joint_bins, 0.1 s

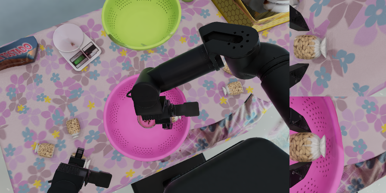R joints 106 -173 -67 -84 53 -72 53, 232 -68 59, -8 -24 -97, -94 34 -1, 65. L joints 107 104 40 -131 -44 44 -46, 204 359 34, 16 20 -97, -78 63 0, 72. Camera 196 57 951, 17 -7 -98, -38 -92 0

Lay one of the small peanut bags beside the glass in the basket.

130 127 128 130 132 128 125 127 130 131 129 131 130 130 131 179
